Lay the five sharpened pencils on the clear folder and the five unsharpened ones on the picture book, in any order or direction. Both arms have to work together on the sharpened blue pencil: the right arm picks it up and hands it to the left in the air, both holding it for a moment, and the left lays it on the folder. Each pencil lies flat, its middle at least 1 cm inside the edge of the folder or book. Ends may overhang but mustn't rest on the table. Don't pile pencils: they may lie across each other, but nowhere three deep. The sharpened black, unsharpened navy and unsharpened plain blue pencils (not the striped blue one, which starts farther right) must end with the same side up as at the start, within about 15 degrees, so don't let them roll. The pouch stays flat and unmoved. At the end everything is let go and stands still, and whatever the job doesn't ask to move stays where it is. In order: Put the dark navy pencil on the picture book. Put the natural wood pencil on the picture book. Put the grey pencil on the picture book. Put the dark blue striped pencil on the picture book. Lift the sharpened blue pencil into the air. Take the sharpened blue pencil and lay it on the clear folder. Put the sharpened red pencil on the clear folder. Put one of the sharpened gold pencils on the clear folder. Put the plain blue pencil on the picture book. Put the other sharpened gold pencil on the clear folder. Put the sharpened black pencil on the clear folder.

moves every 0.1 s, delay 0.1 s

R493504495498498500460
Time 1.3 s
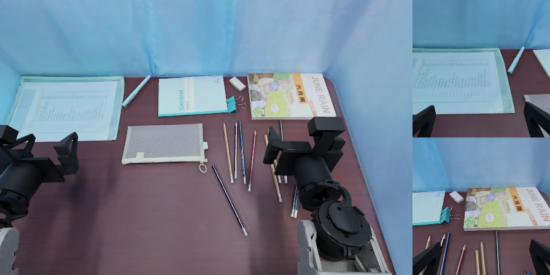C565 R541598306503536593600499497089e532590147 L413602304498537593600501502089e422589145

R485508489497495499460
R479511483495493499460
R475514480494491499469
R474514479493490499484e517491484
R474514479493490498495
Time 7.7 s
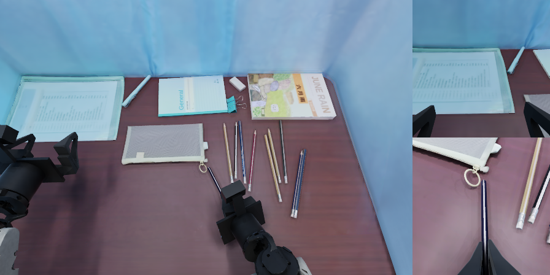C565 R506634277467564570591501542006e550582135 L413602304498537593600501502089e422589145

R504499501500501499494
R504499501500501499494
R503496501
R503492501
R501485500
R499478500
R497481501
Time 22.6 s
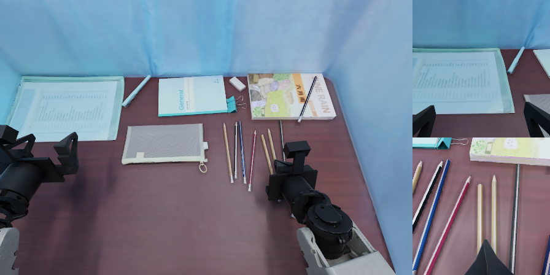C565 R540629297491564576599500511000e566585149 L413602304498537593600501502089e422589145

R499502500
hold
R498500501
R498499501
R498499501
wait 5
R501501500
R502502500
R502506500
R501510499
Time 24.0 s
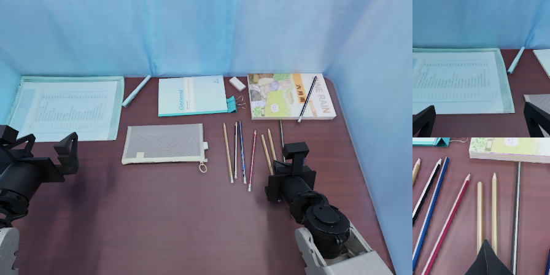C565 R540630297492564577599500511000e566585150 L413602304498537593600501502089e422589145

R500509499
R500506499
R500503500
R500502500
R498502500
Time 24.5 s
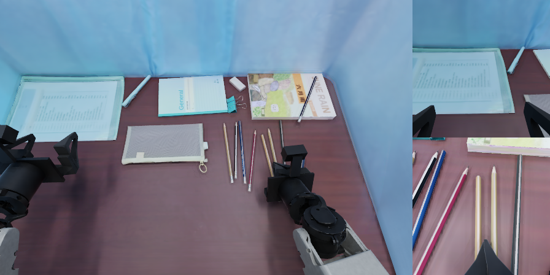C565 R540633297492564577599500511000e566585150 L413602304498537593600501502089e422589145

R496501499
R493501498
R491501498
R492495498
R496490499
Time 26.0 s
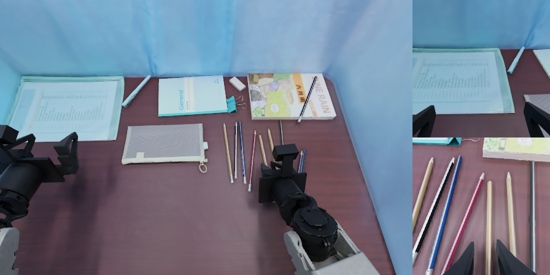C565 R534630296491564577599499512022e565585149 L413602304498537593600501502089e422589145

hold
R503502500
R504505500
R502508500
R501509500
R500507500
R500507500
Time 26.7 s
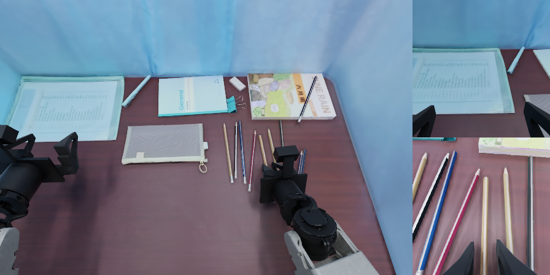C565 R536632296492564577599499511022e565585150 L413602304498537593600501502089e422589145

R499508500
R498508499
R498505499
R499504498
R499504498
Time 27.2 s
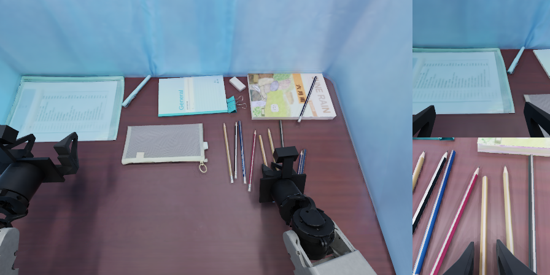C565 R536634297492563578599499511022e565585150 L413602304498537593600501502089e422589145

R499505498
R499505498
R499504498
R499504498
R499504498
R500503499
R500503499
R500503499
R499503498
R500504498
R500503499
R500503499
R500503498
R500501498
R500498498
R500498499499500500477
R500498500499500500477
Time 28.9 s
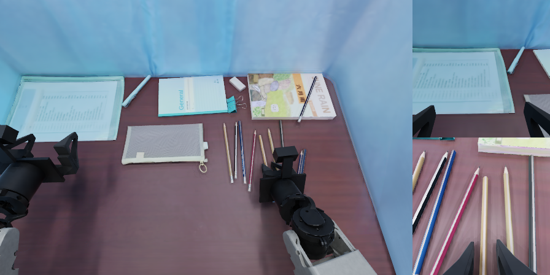C565 R535634297491563577599500512016e565585150 L413602304498537593600501502089e422589145

R503498500500501499490
R504498500500501499494
R504498500500501499494
R503498500500501499494
R502496500
R501492500
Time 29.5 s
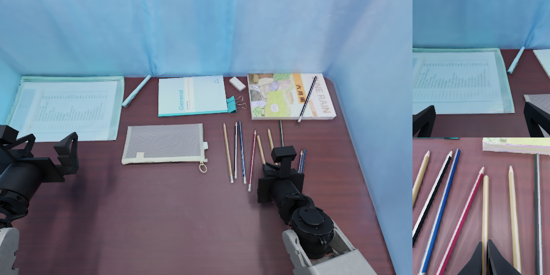C565 R535634297491564576599500512006e565585150 L413602304498537593600501502089e422589145

R500484500
R499478500
R499481502
R498489503
R499495502
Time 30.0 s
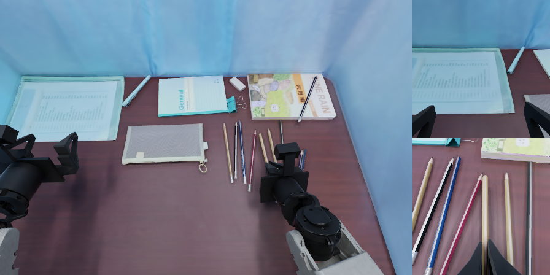C565 R535629296492565576599499512006e565585150 L413602304498537593600501502089e422589145

R499496502
R499496502
R499496502
R499497502
R500497501
R500498501
R500498501
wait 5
R502491504
R504482507500502500494
R510480517500506500494
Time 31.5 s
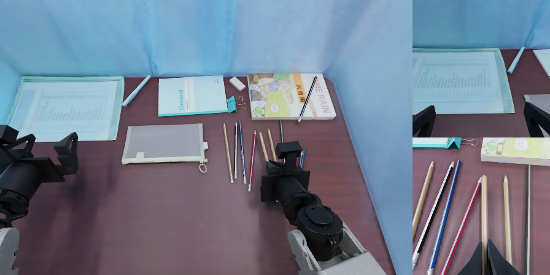C565 R535627297491564576599500511006e565586151 L413602304498537593600501502089e422589145

R514483527501509500494
R515489533501511501494
R516495534500511501494
R516500533499511501494e486514533
R515500534500510501494e489512535
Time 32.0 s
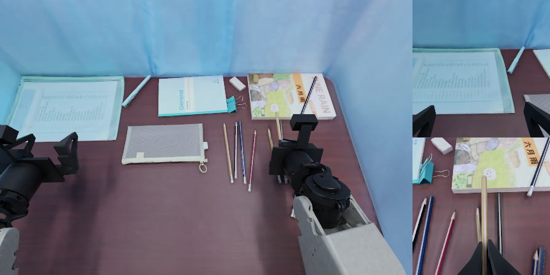C565 R544620310504564577600500495006e557591161 L413602304498537593600501502089e422589145

R518499535500510500494
R517500534500511500494
R515500534500511501494
R514501534500510501494e488507537
R516500534500510500494e492505538
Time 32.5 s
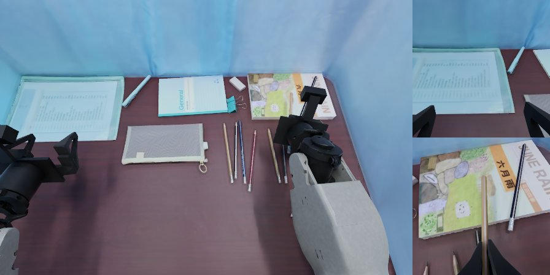C565 R553620326518564575597500477006e549597177 L413602304498537593600501502089e422589145

R518499534500510500494
R517500534500510500494
R514501533501510501494
R506502522500506501494
R506504518500505500494e500499520
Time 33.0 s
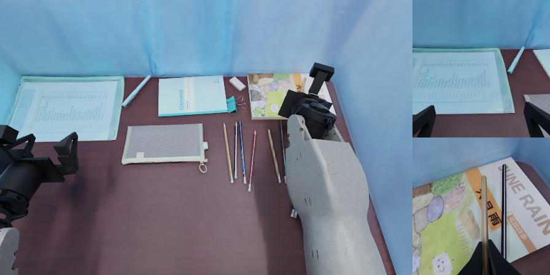C565 R561621341530564571592500461006e544598194 L413602304498537593600501502089e422589145

R508507516500506500494e502498519
R510510515499506500494
R506505514500504500494
R501506509
R499509505
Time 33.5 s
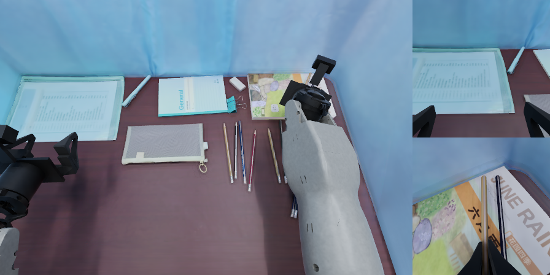C565 R566623348536564568588500453006e543598202 L413602304498537593600501502089e422589145

R500511502
R500511501499501500494
R500510501
R499509502
R498507502
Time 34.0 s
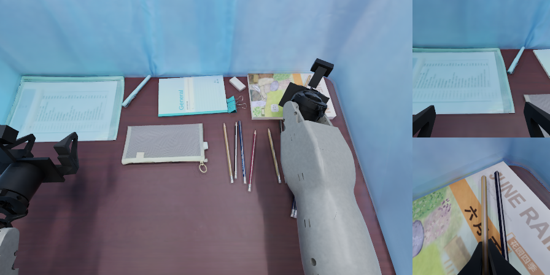C565 R567627348537564567587500451006e543598204 L413602304498537593600501502089e422589145

R498505501
R497503501500500500519
R497502501499500500519
R497502500499500500516
R497501501
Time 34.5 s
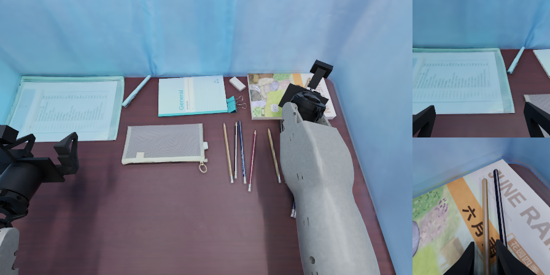C565 R567628349538564567587500451024e543598204 L413602304498537593600501502089e422589145

R497502500
R498502500
hold
hold
hold
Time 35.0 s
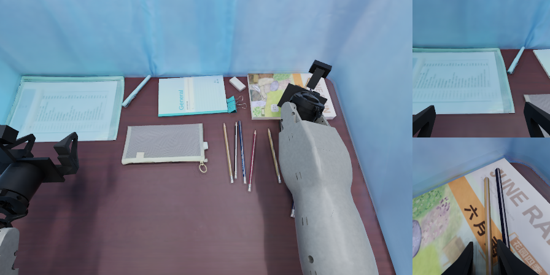C565 R566629349538564567587500451024e543598203 L413602304498537593600501502089e422589145

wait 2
R499491498501499500500
R499481496
R494480485506495497500
R490485474510492495500
R489498462508489495500
R492505459506490495500
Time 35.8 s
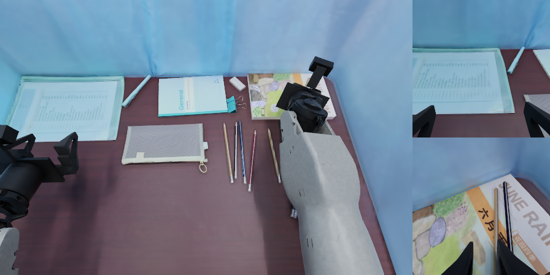C565 R561620344533556576591502459024e546598195 L413602304498537593600501502089e422589145

R491503462505490496500
R489501464503489498500
R488500465500489500500
R490500464497490500500
R488502464493489500500
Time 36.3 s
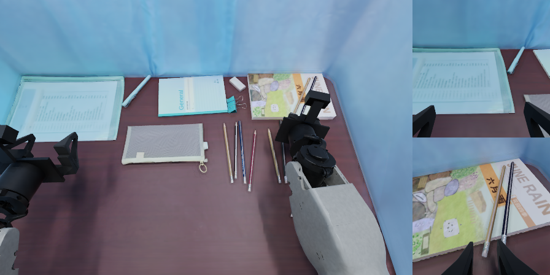C565 R556621327521551584597500476024e557595174 L413602304498537593600501502089e422589145

R488504467492490501500
R493502479494493501500
R495504484495495500500
R495507486495496500500
R495506487496496501500
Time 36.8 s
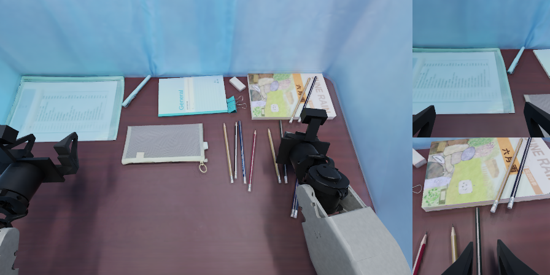C565 R551624315510560579599499489024e564591165 L413602304498537593600501502089e422589145

R495507487496496501500
R498505491497497500500
R499504496
R499505499
R499507500
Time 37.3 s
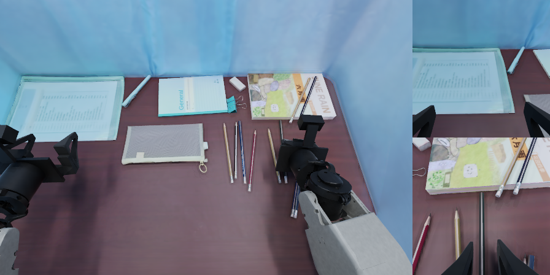C565 R550626311506564577600499493024e567589163 L413602304498537593600501502089e422589145

R501508500e508497501
R501508500e508497501
R502505500
R503501500
hold
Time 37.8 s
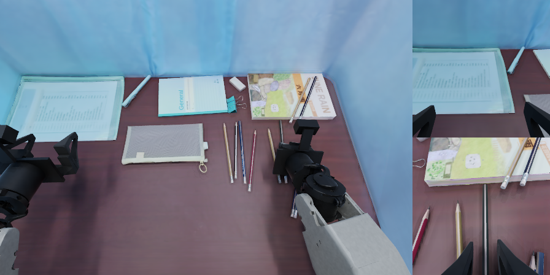C565 R549630310505565576600500494024e568589163 L413602304498537593600501502089e422589145

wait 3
R501502500
R500505500
R500508500
R500511500
R500508500
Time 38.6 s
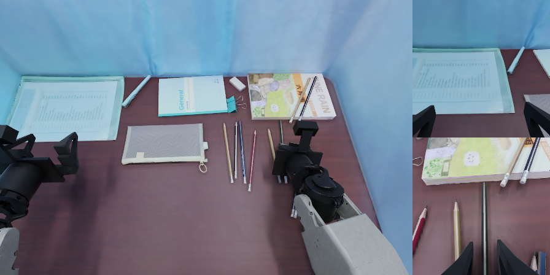C565 R549632310505564576600500493024e568589163 L413602304498537593600501502089e422589145

R500505500
R499502501501500500475
R500501501500500500475
R499501500500500501489
R500501500500500500494
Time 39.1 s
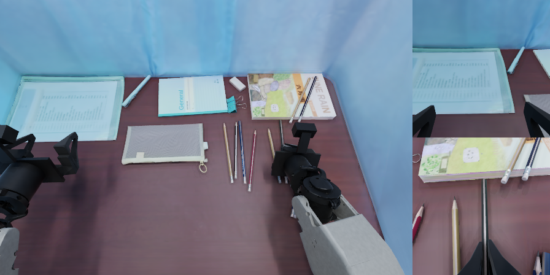C565 R549634311505564577600500493006e568589163 L413602304498537593600501502089e422589145

R500501500500500500494
R500501500499500500494
R500498498
R500494496
R500486495
R499477497
R500483499
R500493500
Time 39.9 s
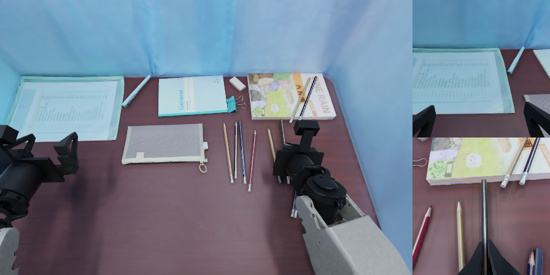C565 R548628310505564577600500494006e568588162 L413602304498537593600501502089e422589145

hold
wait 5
R501491503
R502483507500502500494
R504480519501506500494
R505481531502508501495
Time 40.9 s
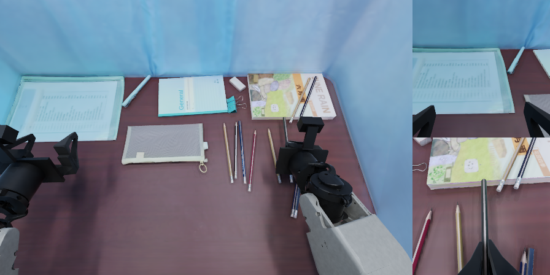C565 R550625310507565575600498491006e568589164 L413602304498537593600501502089e422589145

R503486537502509502495e481514536
R506492537501510501495e483512538
R507495537501510500495
R505497538501509501495
R502499537501509502495
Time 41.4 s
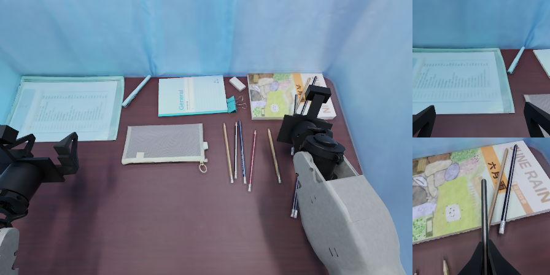C565 R555621326521564574597499474006e559595179 L413602304498537593600501502089e422589145

R504498537501510501495
R504498537501510501495e480504540
R504499536501509501495e482502540
R502497525501505500495
R501501520501505500495
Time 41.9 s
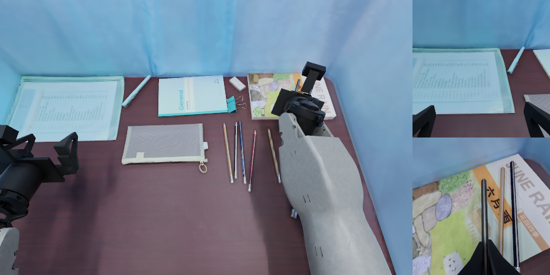C565 R558622342531565570592500460006e549597196 L413602304498537593600501502089e422589145

R501505518501506500495
R502509518500505501495
R500502516501504501495
R501502510e486500510
R500505506e487501505
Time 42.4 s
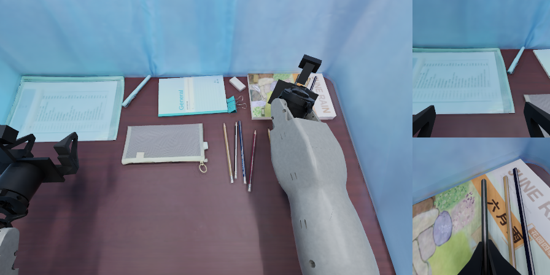C565 R559624349537564567588500453006e544597204 L413602304498537593600501502089e422589145

R496508504
R497509502
R498507503
R499505503
R498504502e491500502
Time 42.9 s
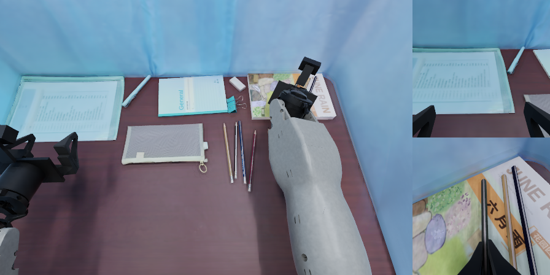C565 R560628350537564567587500451006e541597205 L413602304498537593600501502089e422589145

R498502502e490501502
R495502502500501501520
R496501501500500500520
R499499502500500500515
R499498502
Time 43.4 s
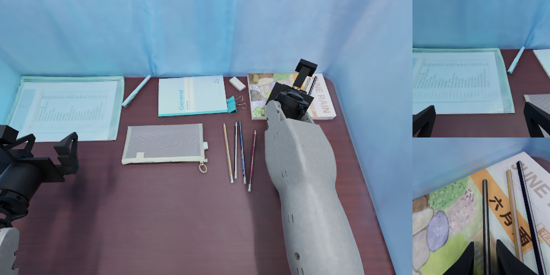C565 R559629350537564567587500452023e539598206 L413602304498537593600501502089e422589145

R499498502
hold
hold
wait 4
R500491498
R500482496
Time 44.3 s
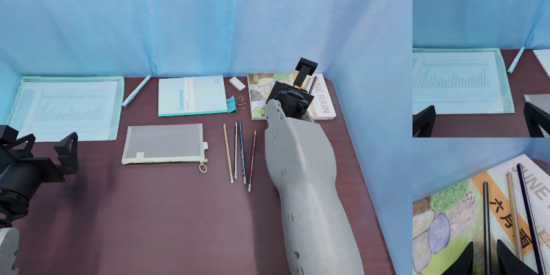C565 R559629351537564567588500452024e539598205 L413602304498537593600501502089e422589145

R499480483505499498500
R498486471508497497500
R499499460506497496476
R500507456504497496476e508501449
R499504460505496497489e507499452
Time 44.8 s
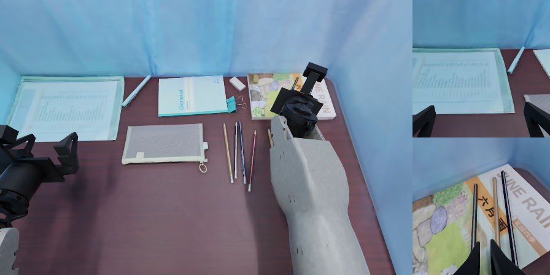C565 R559621340538557573589500453005e541598193 L413602304498537593600501502089e422589145

R497500462505496497500
R498502461503497498500
R500502460502497498500
R498502461501496499500
R499502461500496499500
